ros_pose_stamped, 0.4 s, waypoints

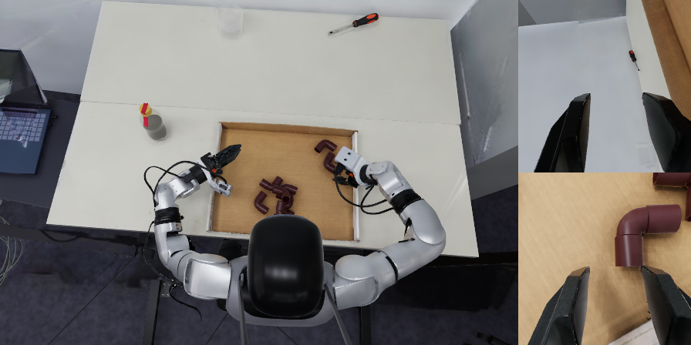R 309 -172 35, 25 49 -84, 87 -50 -3, 36. L 331 115 120, 61 -79 -1, 12 11 -99, 38. Camera -24 53 1003, 32 0 -95, 5 -100 2
right_pose: {position: {x: 0.3086, y: -0.1723, z: 0.0351}, orientation: {x: -0.831, y: -0.478, z: -0.240, w: 0.155}}
right_gripper: {position: 0.0355}
left_pose: {position: {x: 0.3308, y: 0.1151, z: 0.1196}, orientation: {x: -0.177, y: 0.690, z: -0.645, w: 0.278}}
left_gripper: {position: 0.0378}

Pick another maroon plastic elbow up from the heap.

right_pose: {position: {x: 0.1691, y: -0.0840, z: 0.0738}, orientation: {x: -0.719, y: -0.517, z: -0.291, w: 0.362}}
right_gripper: {position: 0.0361}
left_pose: {position: {x: 0.3309, y: 0.1152, z: 0.1198}, orientation: {x: -0.176, y: 0.690, z: -0.645, w: 0.278}}
left_gripper: {position: 0.0384}
